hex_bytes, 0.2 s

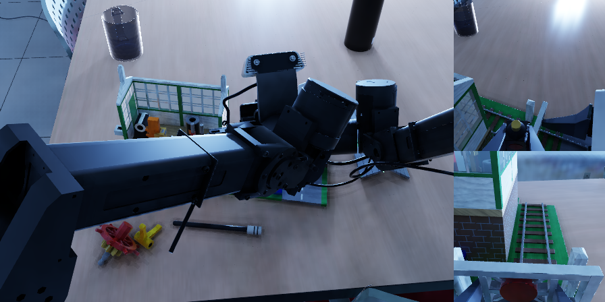R 72 550 566, -97 18 16, 16 0 99, 49. L 51 439 516, -17 34 92, 98 0 18, 14. Camera 601, 0 72 70, 100 0 0

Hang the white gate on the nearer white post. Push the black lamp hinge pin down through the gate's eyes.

800800800800800800EB37B380C7CC8167F87E9FFF
